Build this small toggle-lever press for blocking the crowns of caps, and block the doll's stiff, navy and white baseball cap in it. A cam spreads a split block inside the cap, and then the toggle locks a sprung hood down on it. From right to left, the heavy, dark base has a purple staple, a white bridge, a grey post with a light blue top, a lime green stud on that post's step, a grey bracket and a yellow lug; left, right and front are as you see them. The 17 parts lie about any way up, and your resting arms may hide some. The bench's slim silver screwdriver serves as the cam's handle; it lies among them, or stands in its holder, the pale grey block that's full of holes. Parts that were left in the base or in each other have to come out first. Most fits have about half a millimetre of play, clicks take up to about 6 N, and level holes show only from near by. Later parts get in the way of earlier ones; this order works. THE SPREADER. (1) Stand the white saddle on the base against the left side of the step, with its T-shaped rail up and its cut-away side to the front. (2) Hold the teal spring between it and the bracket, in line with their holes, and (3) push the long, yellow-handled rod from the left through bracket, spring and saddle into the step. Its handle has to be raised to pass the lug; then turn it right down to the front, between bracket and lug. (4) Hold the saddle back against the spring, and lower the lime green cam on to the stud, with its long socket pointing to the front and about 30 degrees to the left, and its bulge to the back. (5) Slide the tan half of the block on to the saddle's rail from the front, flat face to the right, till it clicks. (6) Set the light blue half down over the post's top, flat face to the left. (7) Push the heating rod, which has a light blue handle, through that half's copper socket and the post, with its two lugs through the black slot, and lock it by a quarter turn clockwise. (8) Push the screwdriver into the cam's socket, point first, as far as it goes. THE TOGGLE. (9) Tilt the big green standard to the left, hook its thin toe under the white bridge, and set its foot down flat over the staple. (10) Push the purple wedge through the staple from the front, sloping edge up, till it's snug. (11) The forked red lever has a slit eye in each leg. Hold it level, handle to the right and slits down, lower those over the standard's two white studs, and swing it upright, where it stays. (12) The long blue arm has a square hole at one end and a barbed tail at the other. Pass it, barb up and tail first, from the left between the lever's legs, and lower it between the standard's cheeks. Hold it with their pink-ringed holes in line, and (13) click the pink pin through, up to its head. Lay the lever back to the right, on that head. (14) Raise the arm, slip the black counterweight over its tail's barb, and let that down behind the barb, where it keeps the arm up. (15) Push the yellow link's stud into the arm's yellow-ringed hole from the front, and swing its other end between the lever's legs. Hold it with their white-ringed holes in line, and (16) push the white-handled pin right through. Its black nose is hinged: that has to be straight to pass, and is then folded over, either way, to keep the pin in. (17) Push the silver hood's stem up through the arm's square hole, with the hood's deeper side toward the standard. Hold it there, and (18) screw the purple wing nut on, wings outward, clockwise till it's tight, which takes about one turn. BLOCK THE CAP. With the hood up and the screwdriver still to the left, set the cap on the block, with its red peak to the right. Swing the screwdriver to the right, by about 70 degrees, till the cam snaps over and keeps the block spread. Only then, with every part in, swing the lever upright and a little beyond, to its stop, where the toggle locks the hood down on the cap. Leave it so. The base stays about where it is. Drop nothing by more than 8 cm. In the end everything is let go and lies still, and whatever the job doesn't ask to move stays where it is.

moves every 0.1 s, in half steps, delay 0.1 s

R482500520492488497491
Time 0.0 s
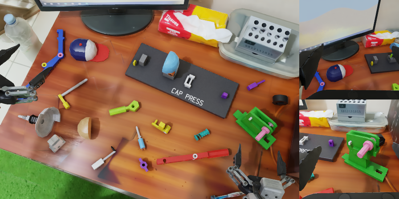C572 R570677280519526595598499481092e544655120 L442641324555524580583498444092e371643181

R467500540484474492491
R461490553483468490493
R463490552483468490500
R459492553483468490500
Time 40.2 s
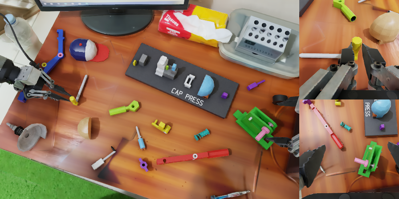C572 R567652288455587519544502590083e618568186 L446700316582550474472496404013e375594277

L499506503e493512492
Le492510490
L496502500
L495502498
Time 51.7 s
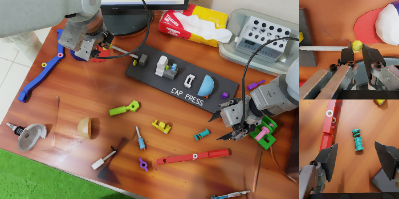C572 R545694291453587483466500594051e604584229 L468699358505599514410499543013e414571295

R492520501500488500500
R490522502500488500500
R492518501500490500500
R494514502500492500500
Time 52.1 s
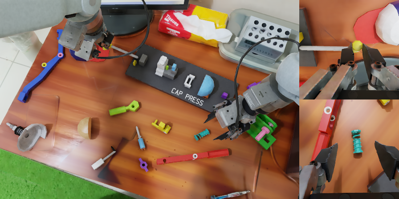C572 R543698291455587479458500591051e601587233 L468699358505599514410499543014e414571295

R494514502500492500500
R494514502500492500500
R494512500500494500500
R497508499
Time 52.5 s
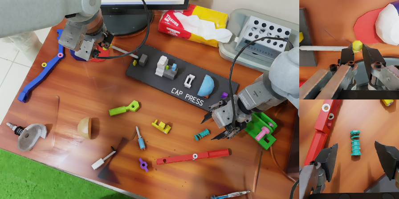C572 R542700291456587477454500589051e599588236 L468699358505599514410499543014e414571295

hold
hold
hold
R498500501502498484500
R497500499505496470500
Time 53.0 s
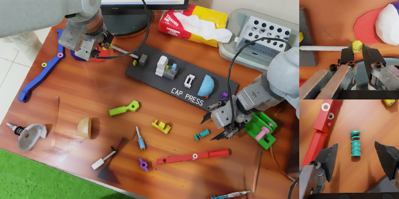C572 R543702291460589477454502589051e598587237 L468699358505599514410499543014e414571295

R487494499507494465500
R490496496506494463500
R488496496506494463500
R488496498506494463500
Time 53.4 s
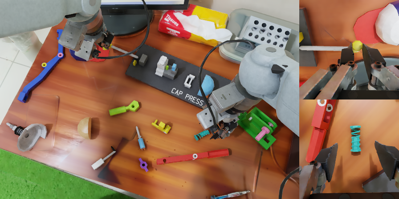C572 R541701292486597481453510588051e592580242 L468699358505599514410499543014e414571295

R490496497506494463500
R492496497506494463500e452484535
R492496497506494463500e449492534
R488498496507494465500
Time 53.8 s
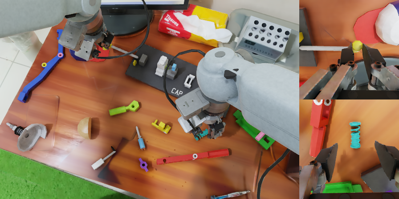C572 R540701293513598486455518587051e581575249 L468699358505599514410499543014e414571295

R488498496506494463500
R495496498506494461500
R497498499504496477500e457502522
R501500502501498493500e493506505
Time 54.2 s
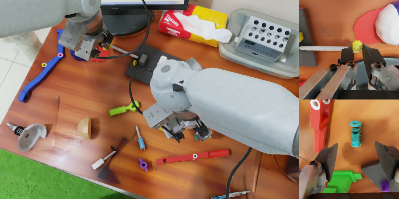C572 R538700292534594491456525586051e570574256 L468699358505599514410499543014e414571295

hold
hold
hold
R506514498499500503472
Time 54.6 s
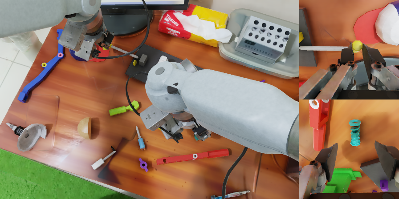C572 R538700292536593491456525586051e569575256 L468699358505599514410499543014e414571295

R512526497497498503472
R514528497495498504478
R512524497496500502493
R511520500e514524497
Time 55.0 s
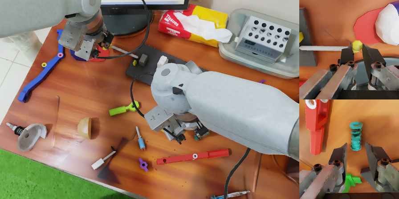C572 R540705292534594490455526585024e570577256 L468699358505599514410499543014e414571295

R508518499e514524497
R503514497
R504512498
R504512500
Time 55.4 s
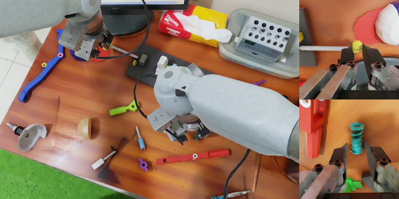C572 R541708292534594489455526585023e572581256 L468699358505599514410499543014e414571295

R506512500
R506508498
R504504498e509508496
Re507508497
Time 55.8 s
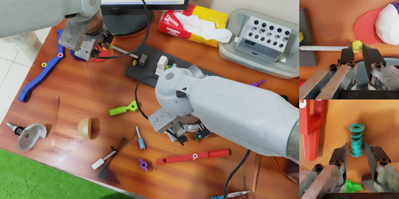C572 R542710292534593489455526585023e572582256 L468699358505599514410499543014e414571295

hold
hold
R500500500500500500476
R500500500500500500476
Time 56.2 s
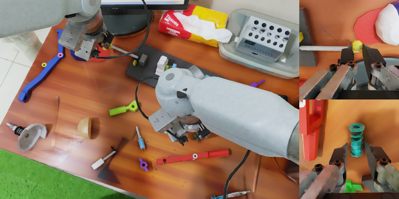C572 R542710291534594489455526585016e573583256 L468699358505599514410499543014e414571295

R500500500500500500484
R500500500500500500485
R500500500500500500485
R500500500500500500485
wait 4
R500470500
R500440500
R496408506
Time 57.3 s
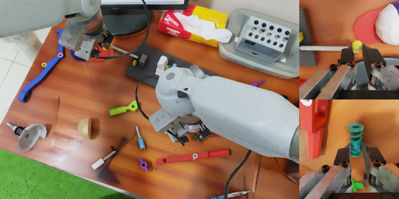C572 R542704291534593489455527585015e574579255 L468699358505599514410499543014e414571295

R495394504
R486424519500482500490
R480462530502468499490
R477488529501462497490
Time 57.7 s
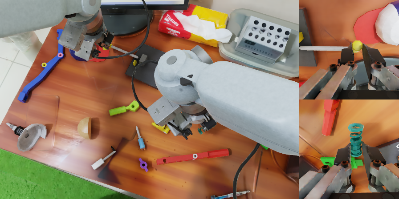C572 R541690293535593491449527582015e574571253 L468699358505599514410499543014e414571295

R477492529501462497490
R477496529500462496490
R477498529501462497490
R476498531501462497490
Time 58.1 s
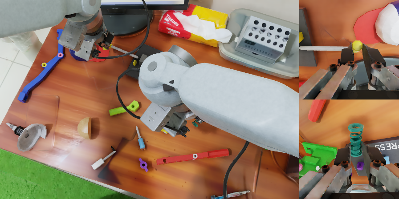C572 R536689299537593502429527565015e569568255 L468699358505599514410499543014e414571295

R478496531501462497490
R475496534501462497490
R475496534500462496490
R473496535500462496490e496516506
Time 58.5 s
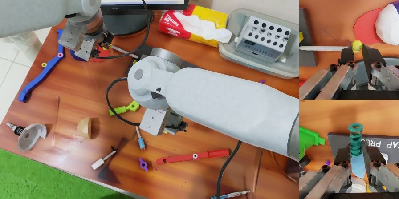C572 R531689307537592514413529541015e565568256 L468699358505599514410499543014e414571295

R472494537501462497490e504524505
R469498534498464501490
R468498537499464498490
R469496541501464497490
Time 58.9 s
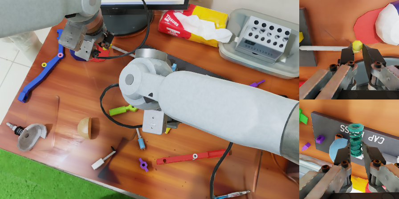C572 R526688315534591524406530516015e565570257 L468699358505599514410499543014e414571295

R471496540501462497490e510530504
R474494541501464497490e520540502
R466502533498466501490
R465498536499464498490
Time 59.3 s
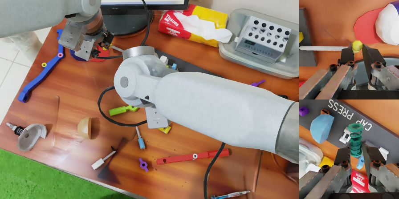C572 R520687323527590533406532490015e566574258 L468699358505599514410499543014e414571295

R470496538501462497490e505520502
R472498537499462498490e509522501
R472500533497466499490
R471496536499466498490
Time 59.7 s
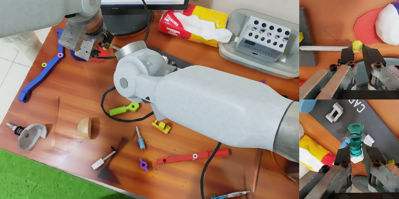C572 R514686331519590539413534465015e566577258 L468699358505599514410499543014e414571295

R471496534501464497490
R472498533501462497490
R474500530499464498490e484476502
R479500528499464498490e475464502
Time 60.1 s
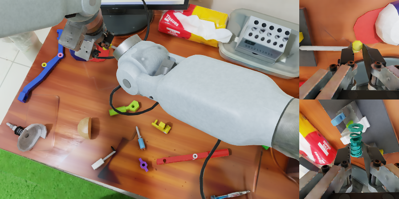C572 R508686337509590543426535443015e565576258 L468699358505599514410499543014e414571295

R483494533500464496490
R486496529500464496490
R484496528500464496490
R484496530500464496490e470470501
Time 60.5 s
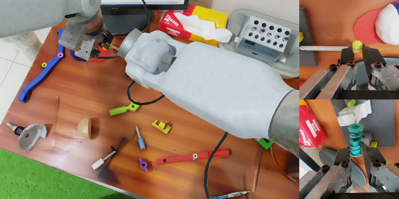C572 R503686343498589545445537425015e561571259 L468699358505599514410499543014e414571295

R483496533501464497490e477484503
R495514524501480497490
R502530510
R497538497500498500490
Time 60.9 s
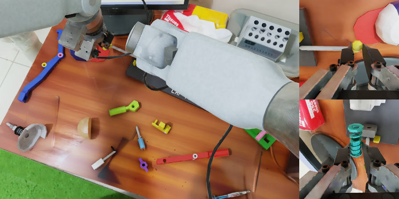C572 R501687348492589545458538418015e559570259 L468699358505599514410499543014e414571295

R496528502
R498522501
R498518501
R498516501
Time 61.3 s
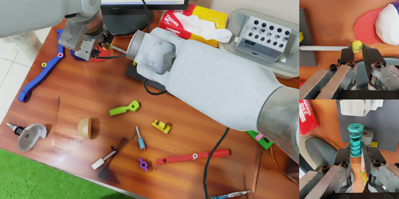C572 R501692348492589545459538417015e559576260 L468699358505599514410499543014e414571295

R498516501499498498490
R498516501
R496514500
R497508499
